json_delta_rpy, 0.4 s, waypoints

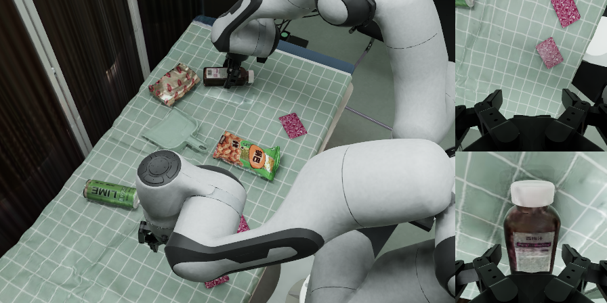R 595 -351 24, 26 16 -95, -53 85 0, 85. L 334 286 224, 0 0 -100, -92 -39 0, 85. Camera 40 574 1183, 29 -48 -83, -86 -51 0

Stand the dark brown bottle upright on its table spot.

{"right": {"position": {"x": 0.4, "y": 0.9, "z": 0.5}, "rotation": {"roll": 0.2, "pitch": 0.3, "yaw": -0.1}, "grip": 0.95}, "left": {"position": {"x": -0.3, "y": 0.0, "z": -0.2}, "rotation": {"roll": 0.0, "pitch": 0.1, "yaw": 0.9}}}
